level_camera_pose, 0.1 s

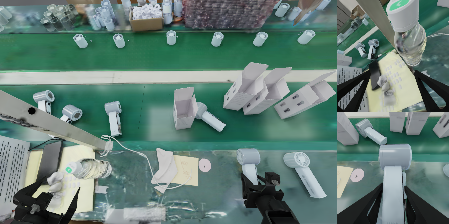R 279 572 -14, -1 70 71, 100 1 1, 43. L -337 492 -38, 0 62 78, 85 41 -33, 99. Camera 643, -1 92 39, 100 2 0
R570643247499570571600501501043 L416623240500562578585541467099

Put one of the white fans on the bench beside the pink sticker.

R577647245500571571600500499000
